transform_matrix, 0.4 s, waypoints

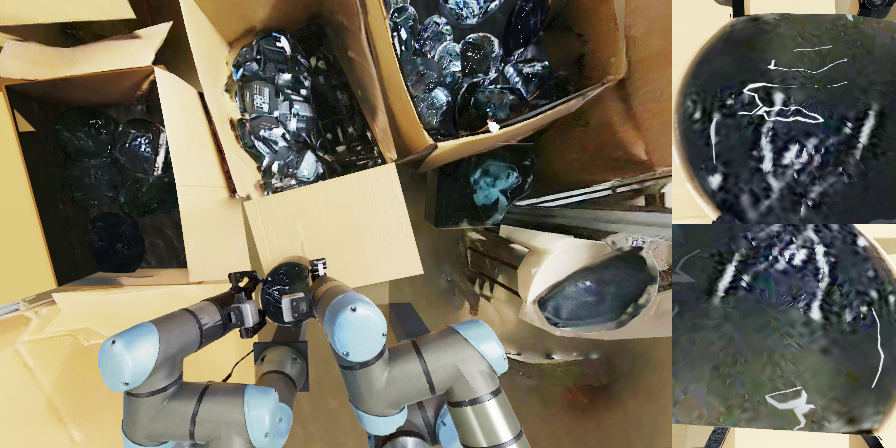R 307 98 473, -14 25 -96, 99 11 -11, 64. L 288 213 473, -7 -40 -91, -97 -19 16, 61. Camera 530 49 1089, -13 -1 -99, -3 -100 1
right matrix: -0.081 0.987 -0.137 0.307 0.962 0.114 0.249 0.098 0.262 -0.111 -0.959 0.473; gripper: 0.064
left matrix: 0.233 -0.970 -0.071 0.288 -0.897 -0.186 -0.400 0.213 0.375 0.157 -0.914 0.473; gripper: 0.061

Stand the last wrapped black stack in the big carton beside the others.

right matrix: -0.083 0.987 -0.135 0.312 0.960 0.115 0.256 0.128 0.268 -0.109 -0.957 0.474
left matrix: 0.229 -0.971 -0.069 0.295 -0.896 -0.182 -0.406 0.238 0.381 0.155 -0.911 0.474; gripper: 0.060
